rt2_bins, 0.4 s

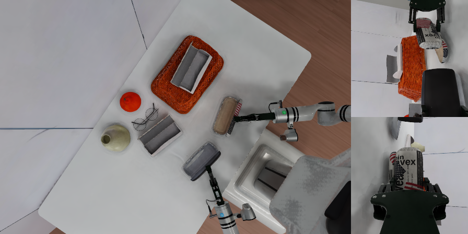R 275 -104 59, 76 63 -16, 17 4 98, 57. L 258 119 60, 79 -59 -16, -17 3 -98, 54. Camera 461 55 997, 2 -3 -100, -82 -57 0

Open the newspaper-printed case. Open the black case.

0 128 128 127 128 128 128 65 128 128 128 128 128 128 73
